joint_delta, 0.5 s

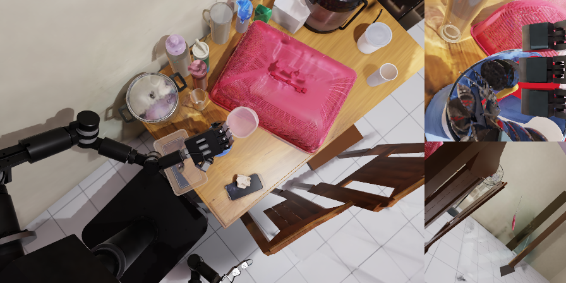R joints 96 -74 -122 -49 87 -127 -9, 342 -470 185, 93 -1 -36, 2 100 1, 114, tips -112 -40 144, -161 -174 131, -136 -195 131, -110 -215 123. L joints -137 -77 -10 56 -117 48 -94, 612 13 179, 23 21 -95, 93 23 28, 32, tips -109 69 128, -102 104 129, -78 123 129, -56 142 121. Camera 507 -60 1286, 8 8 -99, 69 -72 0

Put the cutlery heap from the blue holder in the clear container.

Ri501501500m500500500r501501500 L471489477492375438616495t500501499i503496498m503495498r503495498
